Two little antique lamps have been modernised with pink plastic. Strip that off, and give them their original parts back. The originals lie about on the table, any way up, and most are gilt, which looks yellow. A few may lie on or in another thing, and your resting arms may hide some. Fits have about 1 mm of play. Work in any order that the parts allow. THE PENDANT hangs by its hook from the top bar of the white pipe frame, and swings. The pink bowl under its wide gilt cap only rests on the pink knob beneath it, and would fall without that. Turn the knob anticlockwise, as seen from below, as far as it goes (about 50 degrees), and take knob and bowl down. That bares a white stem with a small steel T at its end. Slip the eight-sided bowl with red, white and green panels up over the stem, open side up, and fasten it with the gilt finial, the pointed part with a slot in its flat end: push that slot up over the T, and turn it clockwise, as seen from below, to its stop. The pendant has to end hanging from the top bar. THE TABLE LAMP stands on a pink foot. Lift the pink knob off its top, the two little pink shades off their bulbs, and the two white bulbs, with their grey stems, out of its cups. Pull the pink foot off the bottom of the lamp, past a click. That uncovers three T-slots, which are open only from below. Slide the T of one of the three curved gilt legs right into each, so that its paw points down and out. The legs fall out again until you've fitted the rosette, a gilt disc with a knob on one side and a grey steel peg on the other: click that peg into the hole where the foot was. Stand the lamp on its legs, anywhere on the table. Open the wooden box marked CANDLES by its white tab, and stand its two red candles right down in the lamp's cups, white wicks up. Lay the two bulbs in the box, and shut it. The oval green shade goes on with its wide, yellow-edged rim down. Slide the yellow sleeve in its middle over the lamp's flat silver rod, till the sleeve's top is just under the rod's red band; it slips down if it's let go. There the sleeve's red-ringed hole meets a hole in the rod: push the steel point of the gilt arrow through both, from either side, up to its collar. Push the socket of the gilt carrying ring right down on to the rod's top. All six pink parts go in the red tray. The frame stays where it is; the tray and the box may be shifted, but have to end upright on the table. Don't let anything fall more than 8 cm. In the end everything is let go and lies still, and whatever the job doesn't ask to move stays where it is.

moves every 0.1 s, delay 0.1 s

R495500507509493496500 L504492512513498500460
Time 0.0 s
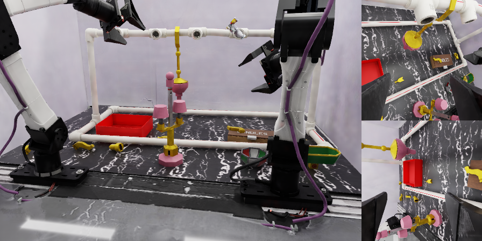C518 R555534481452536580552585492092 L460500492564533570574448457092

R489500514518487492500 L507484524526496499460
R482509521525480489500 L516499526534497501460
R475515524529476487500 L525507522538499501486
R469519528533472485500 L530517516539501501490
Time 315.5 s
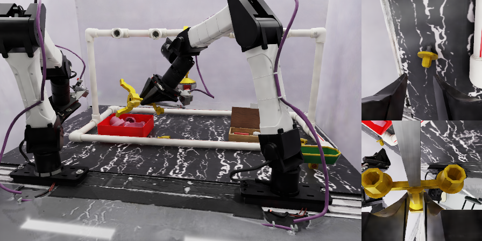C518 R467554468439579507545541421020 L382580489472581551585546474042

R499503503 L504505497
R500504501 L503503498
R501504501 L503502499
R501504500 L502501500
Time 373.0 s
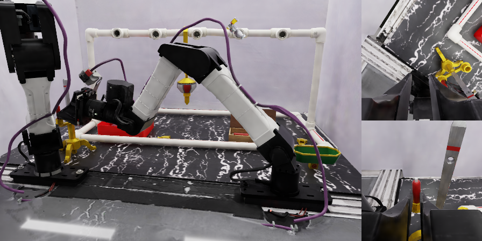C518 R407555446404482520521498598012 L384532457473583548588501548029

R501501499
R501502499
R501503499
R501503499
R501502500
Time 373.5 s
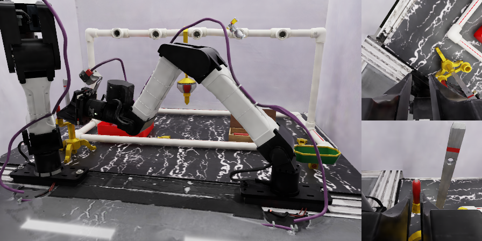C518 R407555446404481520521498598012 L384532457473583548588501548029

hold
hold
R500500500500500500514
R500500500500500500514
R502496499500500501513
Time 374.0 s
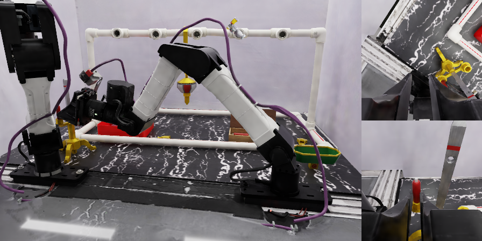C518 R407556446404482520521498598017 L384532457473583548588501548029

R503493498501500503500
R511497497501500501500
R518500496500500500500
R523506498501501495500
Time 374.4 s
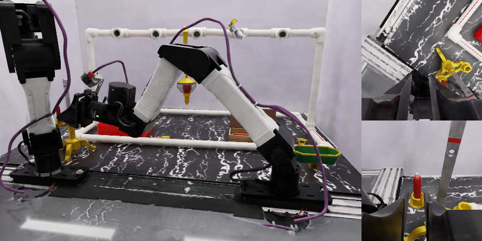C518 R409559445404483520521499598025 L384532457473583548588501548029

R524500501502502492500
R537487511506506488500
R549481518508508482500
R566485527510510476500
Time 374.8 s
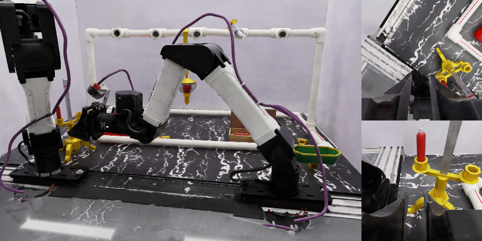C518 R418568442402497521521498598025 L384532457473583548588501548029

R576493536510512472500
R583506539509513469500
R587517536508513466500
R588519534508514465500
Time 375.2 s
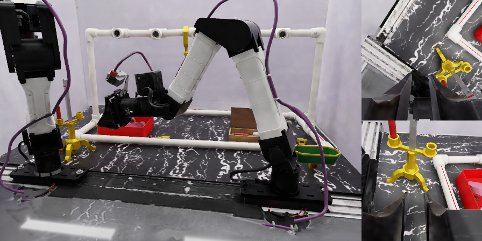C518 R439564451407516532530486594025 L384532457473583548588501548029

R590517532508514465500
R589512530509514466500
R589511528509513466500
R589513526507511465500
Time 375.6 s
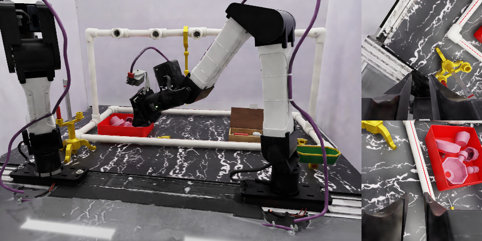C518 R464568460421539547537469588025 L384532457473583548588501548029

R589515525505510464500
R591516526503510464500
R592515527502510464500
R593510527502511464500
